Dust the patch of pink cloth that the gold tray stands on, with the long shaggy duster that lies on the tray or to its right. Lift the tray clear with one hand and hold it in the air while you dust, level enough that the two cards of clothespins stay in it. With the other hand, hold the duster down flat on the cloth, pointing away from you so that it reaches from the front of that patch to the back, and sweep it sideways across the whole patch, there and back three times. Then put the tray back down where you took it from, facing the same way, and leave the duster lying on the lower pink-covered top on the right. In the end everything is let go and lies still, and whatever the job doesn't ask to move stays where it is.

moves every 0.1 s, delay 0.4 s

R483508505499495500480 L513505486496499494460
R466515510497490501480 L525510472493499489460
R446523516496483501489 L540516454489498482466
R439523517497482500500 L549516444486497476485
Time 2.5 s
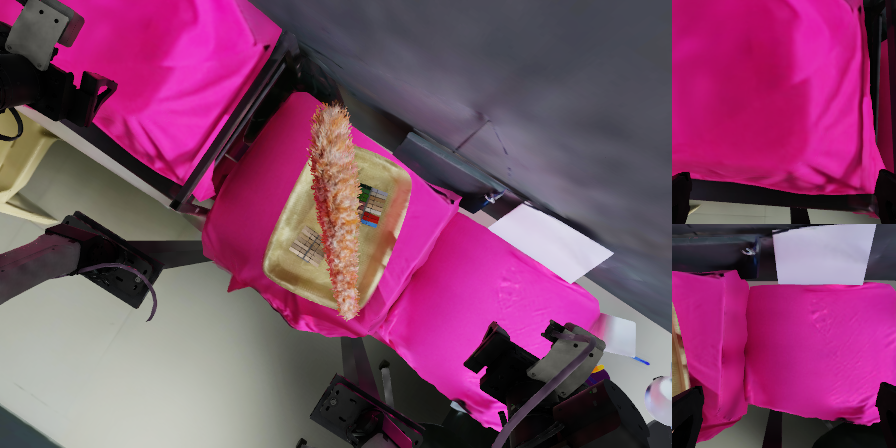C588 R564659213528587540585497447090 L412658309525587543586501449090

R436525518497482500500 L554515441485495473492
R437526519497483500500 L556515442483493471500
R439527520497484500500 L554514447483492472500
R439527521498485500500 L551511452483491472500
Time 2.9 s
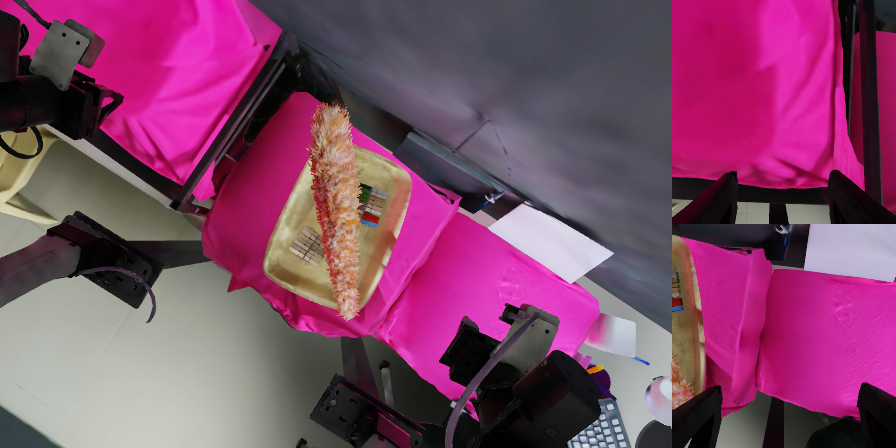C588 R548667218518590539594497465070 L422664297534587535585488448037

R443525521498486501500 L545506462485490475500
R447525522498487501500 L541503469487490477500
R455523521498490501500 L528497485491491484500
R460520518499491501500 L517494497495492489500
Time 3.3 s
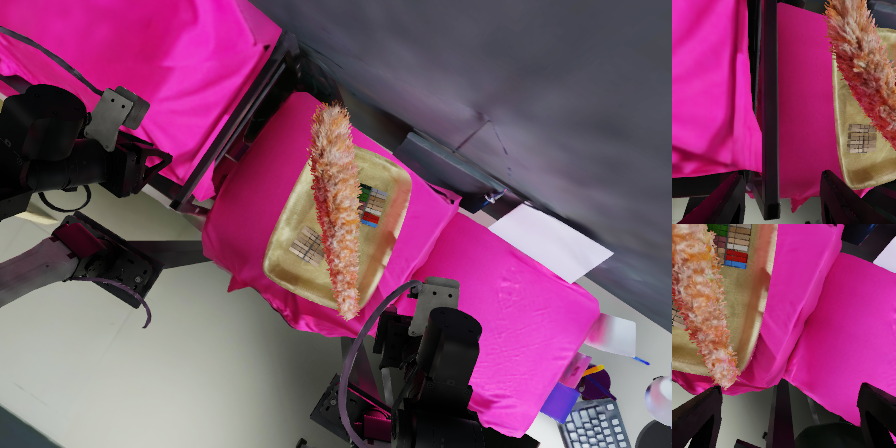C588 R525676223507593536600496491070 L438672277554581523579461453036

R477511513500496500500 L508492505499494493500
R490505508 L504495505500496496500
R499501505 L501497503500498498500
R501500503 L500498502
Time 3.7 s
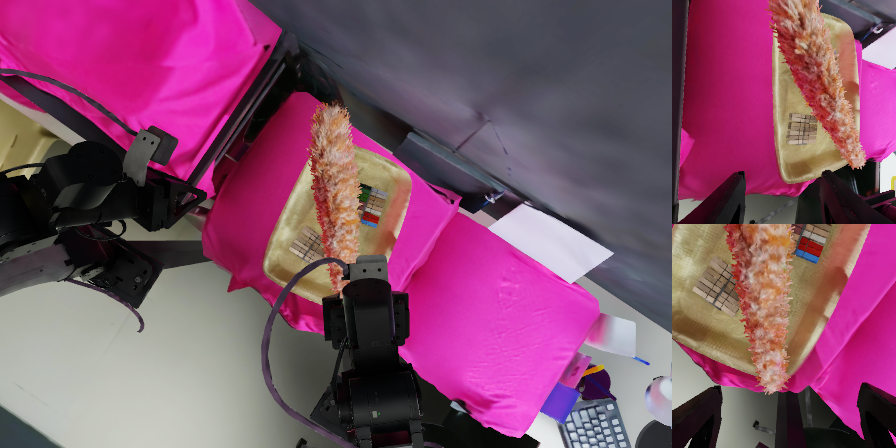C588 R507684228500595532600497509070 L448674268566574516573443462036

R500500502 L500499502
L500499502
L500499502
L500499502
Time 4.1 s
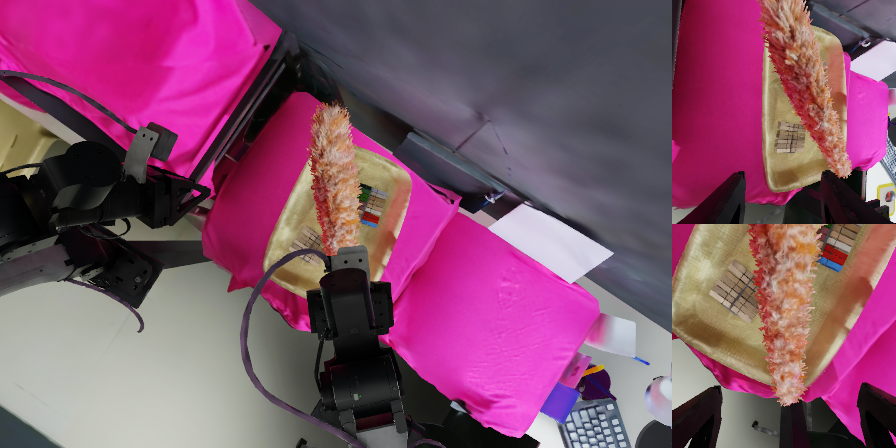C588 R505685230499595533599498510070 L449673268567572517572441464036

L500499502
hold
hold
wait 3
R499515505
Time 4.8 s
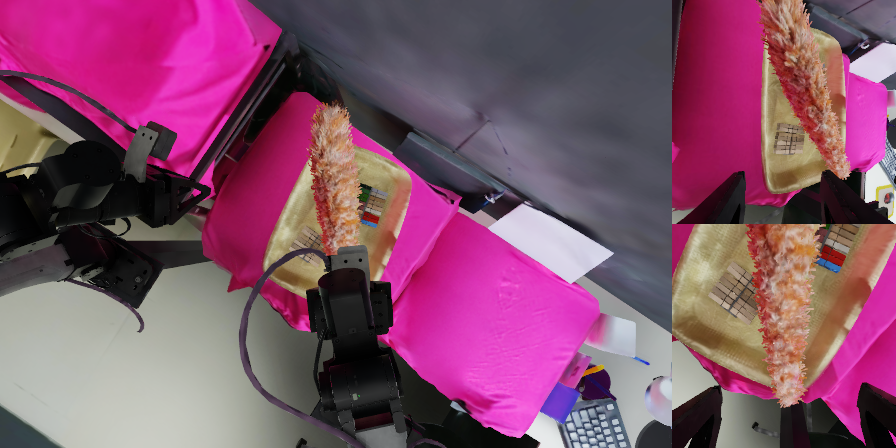C588 R505686230500594533600497509070 L449673269568571518572441464036

R498531510
R496551516
R494560521500501501500
R494556526
R494549528504501501500
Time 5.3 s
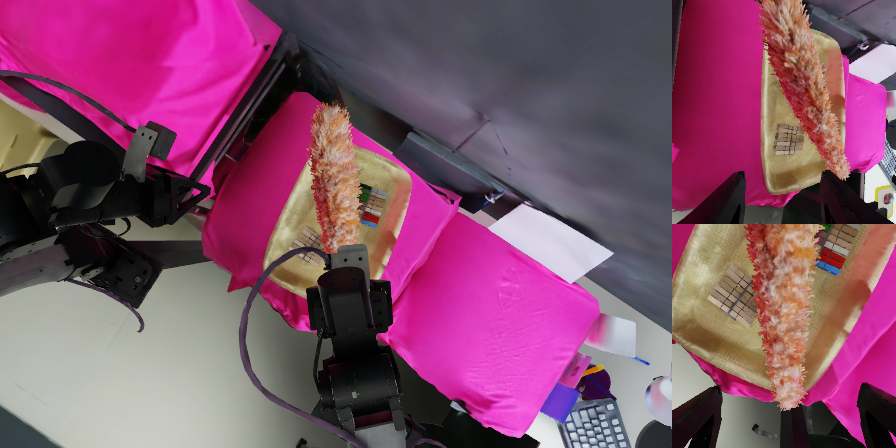C588 R505689231500594533600497509070 L449673269568571518572441464036

R495538528506500502500
R496531525506500502500
R497523519505500501500
R498517515504500501500
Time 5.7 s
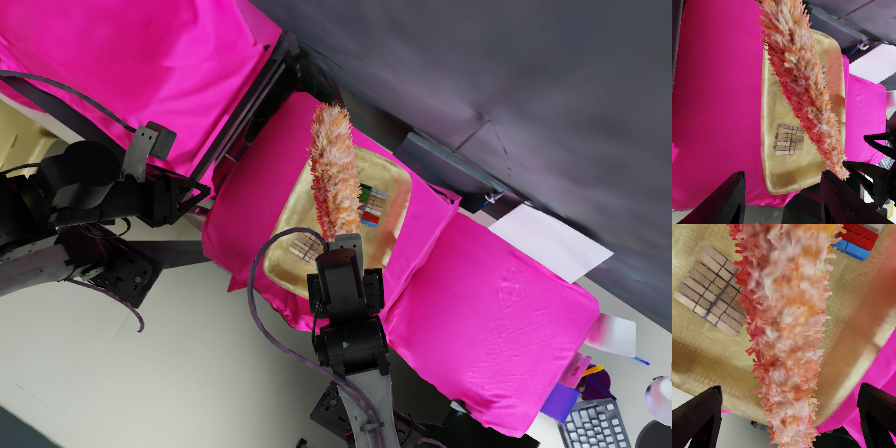C588 R504710235501596527600496508070 L449673269568571518572441464036

R499510510503500501500
R500505505
R501503501
R501503499
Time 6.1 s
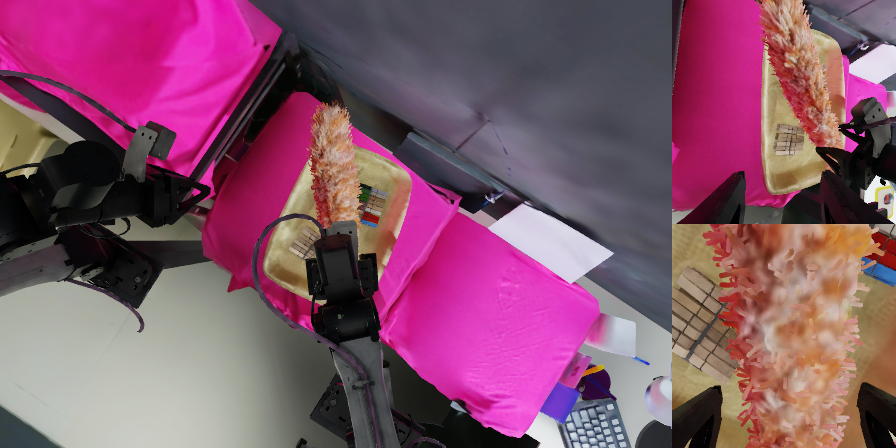C588 R502719240500595530600497508070 L449673269568571518572441464036

R502503498
R502503497
R502503497
R502503497
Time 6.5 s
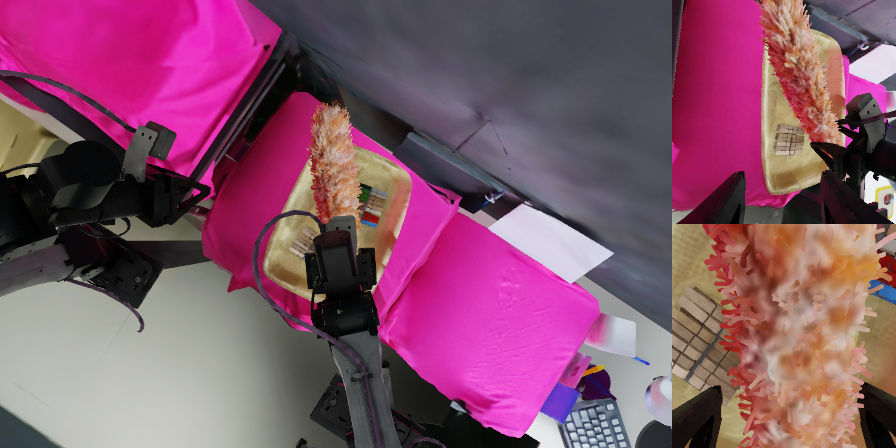C588 R502719242500594533600497508070 L449673269568571518572441464036

R502503497
R502503497
R502503497
R501503497
R500503498
R500502499
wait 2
R500502499500500500460
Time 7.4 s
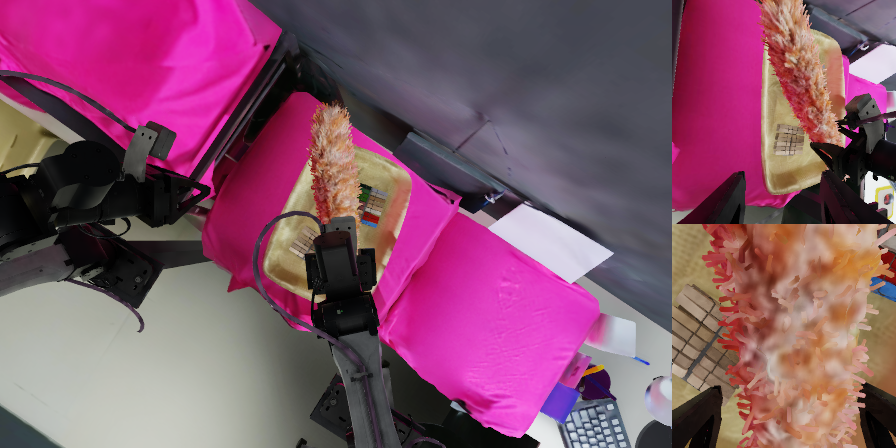C588 R502720242500595532600497508070 L449673269568571518572441464036

R500502499500500500460
R500502499500500500460
R499500500500499501468
R499500499500499501476
R499500499500499501480
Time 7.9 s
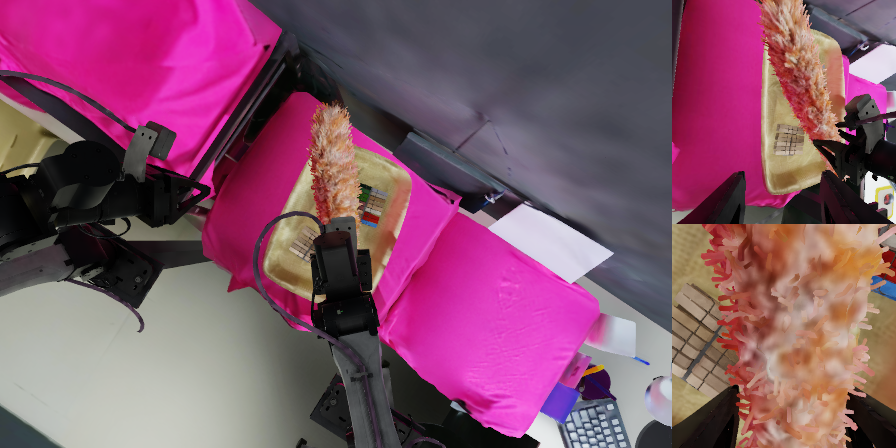C588 R502720242500595532600497508042 L449673269568571518572441464036

R500481501501500500480
R500462502501500500480
R507439497502502499490 L513511495
R513421493504505499490 L526523491
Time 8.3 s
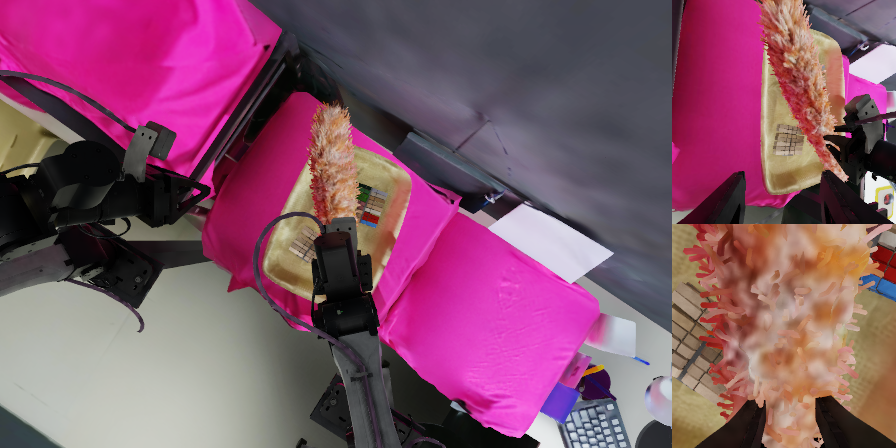C588 R502720242501595532600497508020 L449673269568571518572441464036

R529435475504512499490 L541538486
R542460457501519500490 L551544486501500498500
R551489442496524500490 L552551492501498497500
R552504436494525500490 L551552497502497495500
R550507439495525500490 L541552504502496492500
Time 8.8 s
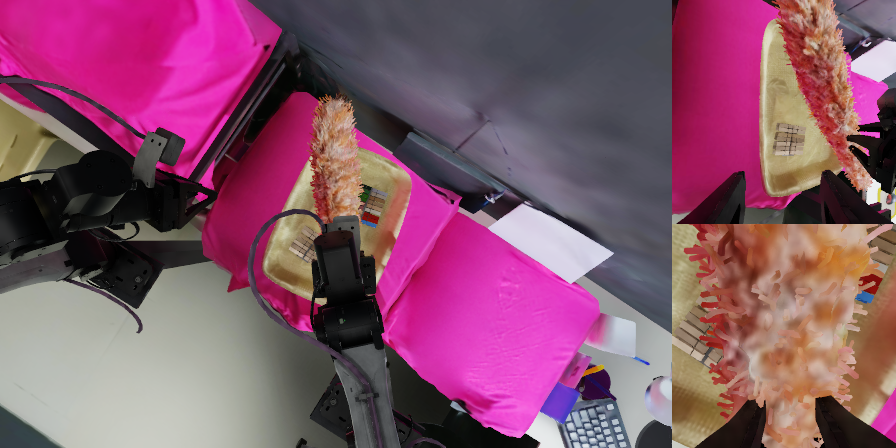C588 R504706242501594534600497506020 L452678266567572517572441463036

R548504443498524501490 L535552508503497491500
R544501450499522501490 L529550511503498491500
R540501454499519501490 L530545511503499491500
R530501462499514501490 L535531511503500490500
